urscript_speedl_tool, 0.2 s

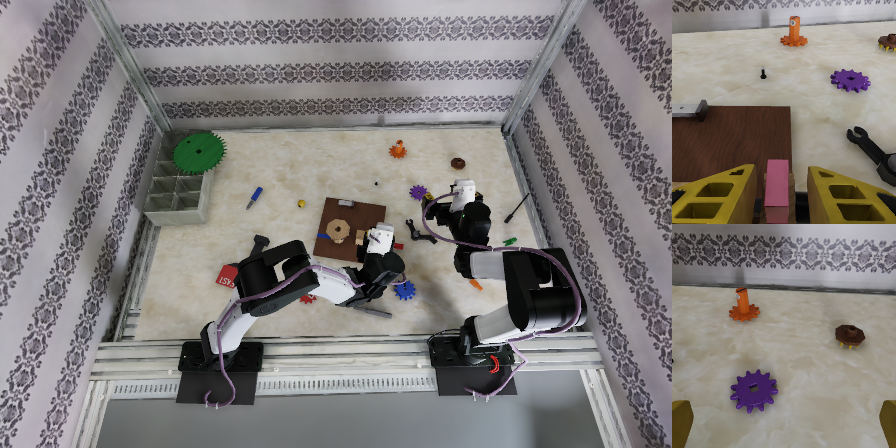R 295 832 569, -8 27 96, 100 -1 8, 93. L 111 882 475, 19 27 94, 98 -1 -20, 24. Camera 957, -1 87 50, 100 1 0

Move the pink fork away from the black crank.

speedl(in_tool([0.000, 0.000, 0.000, 0.00, 0.00, 0.00]), a=5) # right
rq_move(0) # right
speedl(in_tool([0.005, 0.005, 0.002, -0.01, 0.00, 0.00]), a=5) # left
rq_move(189) # left
